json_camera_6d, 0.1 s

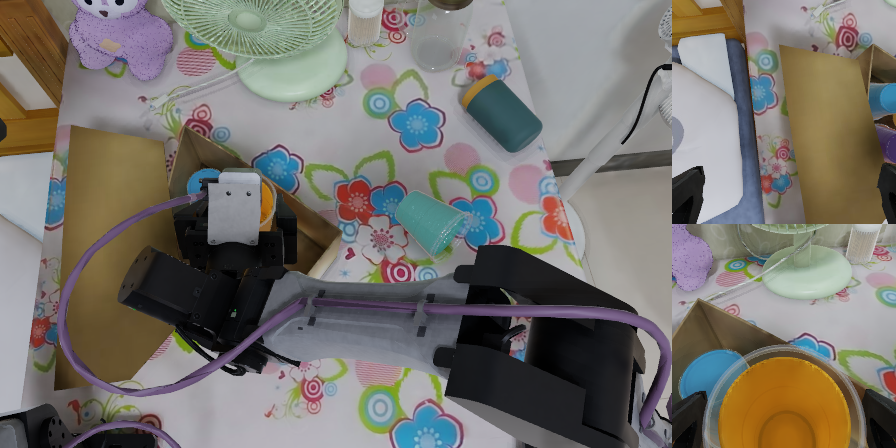R -111 -24 657, -2 -68 73, 100 1 5, 80. L -346 -82 477, 0 -5 100, 100 -1 0, 90. Camera 712, 0 -40 -92
{"right": {"position": [-0.111, -0.024, 0.657], "rotation": [0.042, -0.730, -0.682, 0.999, 0.014, 0.046], "gripper": 0.080}, "left": {"position": [-0.346, -0.082, 0.477], "rotation": [-0.008, -0.999, -0.051, 1.000, -0.008, -0.002], "gripper": 0.090}}

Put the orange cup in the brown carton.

{"right": {"position": [-0.112, -0.014, 0.674], "rotation": [0.010, -0.745, -0.667, 1.000, -0.012, 0.028], "gripper": 0.079}, "left": {"position": [-0.346, -0.082, 0.477], "rotation": [-0.008, -0.999, -0.051, 1.000, -0.008, -0.003], "gripper": 0.090}}
